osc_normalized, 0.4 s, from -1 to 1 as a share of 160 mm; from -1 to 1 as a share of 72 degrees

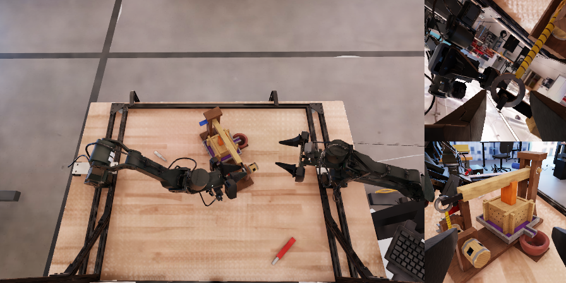R 60 -231 181, 25 95 -21, 97 -25 0, 78. L -2 -87 162, 34 -92 -19, 76 38 -52, 35. Camera -298 5 1043, 43 1 -90, 1 -100 -1

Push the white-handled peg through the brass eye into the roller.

[0.000, 0.000, 0.000, 0.000, 0.000, 0.000, -0.99, -0.014, 0.045, 0.011, 0.000, 0.000, 0.000, 0.16]
